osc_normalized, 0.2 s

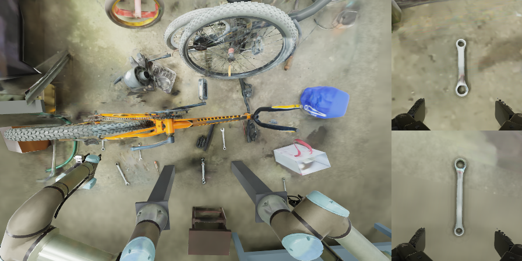R -280 -773 117, 0 0 -100, 17 -99 0, 88. L 215 883 100, 24 -3 -97, -12 -99 0, 88. Camera 517 76 1243, -13 -2 -99, -6 -100 3

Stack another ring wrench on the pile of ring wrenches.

[-0.002, 0.001, 0.001, 0.005, 0.001, 0.002, -1.00, 0.000, 0.000, 0.000, 0.000, 0.000, 0.000, -1.00]
